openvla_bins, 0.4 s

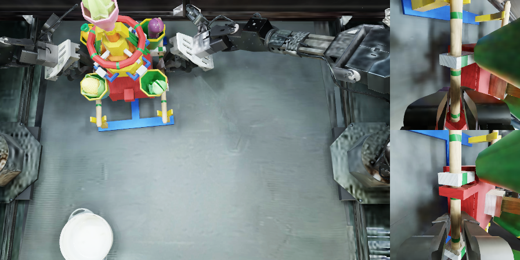R -84 -159 908, -83 21 52, -56 -17 -81, 11. L -248 -148 907, 76 8 65, 64 -25 -72, 9. Camera 908, 0 -26 -97

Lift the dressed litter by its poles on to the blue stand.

127 126 126 128 128 127 116 128 126 126 128 128 128 116
